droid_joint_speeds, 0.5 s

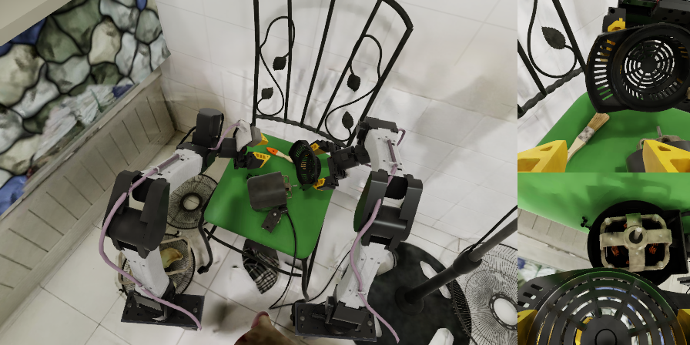R joints -8 119 98 -79 -51 60, 386 -154 156, 1 79 -61, -95 -18 -24, 80. L joints -13 106 69 4 60 35, 414 -14 198, 22 -94 -28, -98 -20 -10, 44. Camera -99 -21 919, 52 2 -86, 7 -100 1

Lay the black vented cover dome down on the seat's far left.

[-0.01, 0.08, 0.08, -0.18, -0.12, -0.11, 0.31, -0.07, 0.11, 0.04, 0.19, -0.06, -0.07, 0.53]
